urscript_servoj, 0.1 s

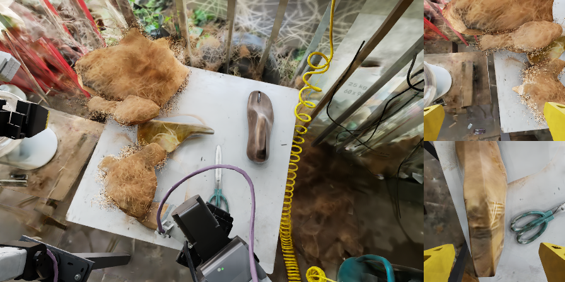R joints 55 86 63 -46 -2 -27, 189 -34 117, 18 31 -94, 98 -16 13, 79. L joints 12 77 97 -81 6 10, 282 352 308, 49 0 -87, 0 -100 0, 94. Camera 158 -73 762, 36 12 -93, 31 -95 0
servoj([0.9542, 1.5000, 1.0973, -0.8074, -0.0346, -0.4679]) # right
rq_move(42) # right
servoj([0.2145, 1.3485, 1.6992, -1.4204, 0.1091, 0.1827]) # left
rq_move(0) # left

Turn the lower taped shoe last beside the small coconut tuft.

servoj([0.9859, 1.5517, 1.1326, -0.7884, -0.0575, -0.5101]) # right
rq_move(43) # right
